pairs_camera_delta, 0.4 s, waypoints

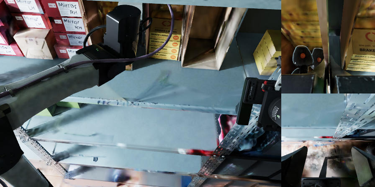R 278 36 499, 8 -31 95, 100 8 -6, 86. L -27 -200 652, 7 -71 70, 100 7 -3, 2. Camera 904, 0 -59 -81

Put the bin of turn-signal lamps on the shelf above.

R: position x=+0 y=+0 z=+0 rotation rx=+0.0 ry=+0.0 rz=+0.1 grip=+1 | L: position x=+10 y=-63 z=+5 rotation rx=+4.5 ry=+3.1 rz=-1.7 grip=-2
